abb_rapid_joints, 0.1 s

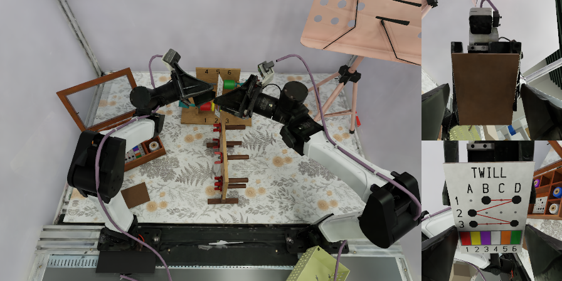R joints 29 83 61 22 -35 61, 315 15 342, 44 90 1, 44 -20 -88, 75. L joints -15 102 60 77 57 -100, 350 45 354, 21 -92 32, -43 20 88, 86. Camera -125 44 896, 50 0 -87, 1 -100 1
T_ROB_R: MoveAbsJ [28.7,82.8,61.2,21.7,-34.6,61.3], vmax, fine, tool0;
T_ROB_R: g_MoveTo 75.3;
T_ROB_L: MoveAbsJ [-15.0,101.8,60.3,77.4,57.0,-99.7], vmax, fine, tool0;
T_ROB_L: g_MoveTo 86.3;

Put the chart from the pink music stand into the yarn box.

T_ROB_R: g_MoveTo 60.5;
T_ROB_L: MoveAbsJ [-16.8,102.3,61.7,74.8,54.7,-97.6], vmax, fine, tool0;
T_ROB_L: g_MoveTo 86.9;
